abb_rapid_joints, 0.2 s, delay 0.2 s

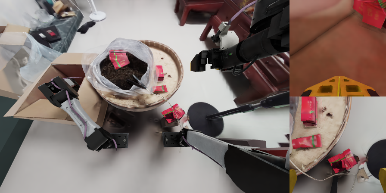R joints -12 78 97 -83 -7 -11, 279 -248 728, 45 2 -89, 3 -100 -1, 94. L joints 42 166 121 -43 -59 31, 270 645 317, -57 64 -52, -8 -67 -74, 0. Camera 33 12 990, 41 -2 -91, -2 -100 1
T_ROB_R: MoveAbsJ [-11.8,77.7,96.9,-82.8,-6.6,-11.5], vmax, fine, tool0;
T_ROB_R: g_MoveTo 94.4;
T_ROB_L: MoveAbsJ [42.1,166.2,120.5,-43.3,-59.0,31.4], vmax, fine, tool0;
T_ROB_L: g_MoveTo 0.0;

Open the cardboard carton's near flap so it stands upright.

T_ROB_L: MoveAbsJ [42.1,164.0,119.9,-45.2,-60.1,31.8], vmax, fine, tool0;
